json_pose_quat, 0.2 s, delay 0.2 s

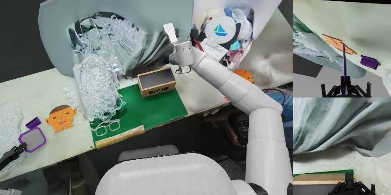R 579 -155 141, 50 7 -86, 14 -99 0, 0. L 266 552 102, 74 -46 -49, 18 83 -52, 4. Camera 119 20 844, 37 -5 -93, -15 -99 0
{"right": {"position": [0.579, -0.155, 0.141], "rotation": [0.016, -0.963, -0.068, -0.260], "gripper": 0.000}, "left": {"position": [0.266, 0.552, 0.102], "rotation": [0.419, -0.035, 0.861, -0.286], "gripper": 0.004}}

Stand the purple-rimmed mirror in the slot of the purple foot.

{"right": {"position": [0.579, -0.156, 0.141]}, "left": {"position": [0.290, 0.557, 0.112], "rotation": [0.383, 0.042, 0.886, -0.257], "gripper": 0.000}}
